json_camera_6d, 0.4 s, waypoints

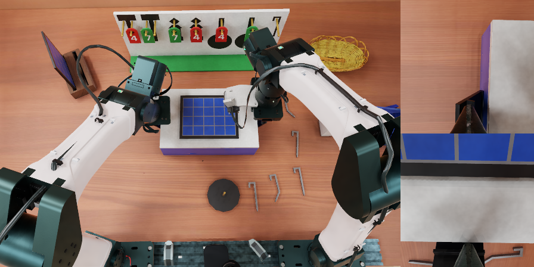R 153 -55 756, 1 32 95, -1 -95 32, 0. L -118 -55 760, 1 -4 100, 100 -3 -2, 0. Camera 795, -1 -32 -95
{"right": {"position": [0.153, -0.055, 0.756], "rotation": [-1.000, 0.017, 0.005, -0.014, -0.948, 0.317], "gripper": 0.000}, "left": {"position": [-0.118, -0.055, 0.760], "rotation": [-0.028, -0.999, -0.037, 1.000, -0.028, -0.015], "gripper": 0.000}}

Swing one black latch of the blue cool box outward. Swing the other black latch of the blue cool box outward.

{"right": {"position": [0.168, -0.048, 0.758], "rotation": [-1.000, 0.003, 0.009, 0.000, -0.947, 0.321], "gripper": 0.000}, "left": {"position": [-0.131, -0.041, 0.768], "rotation": [-0.015, -1.000, -0.018, 1.000, -0.015, -0.011], "gripper": 0.000}}
